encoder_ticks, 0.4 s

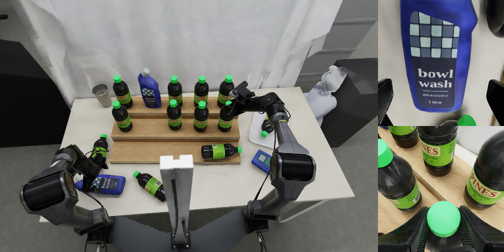R joints -9 91 -72 45 50 -72, 417 -236 261, 55 48 -68, 66 -75 1, 30. L joints 21 85 -35 -13 50 -52, 188 331 90, -4 -16 -99, 98 -18 -1, 96. Camera -159 -22 976, 56 -4 -83, -6 -100 0
1947,3084,1227,2564,2613,1223,30,2283,3016,1649,1905,2615,1461,96

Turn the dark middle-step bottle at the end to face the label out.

1951,3090,1229,2581,2613,1219,62,2283,3016,1649,1905,2615,1461,97
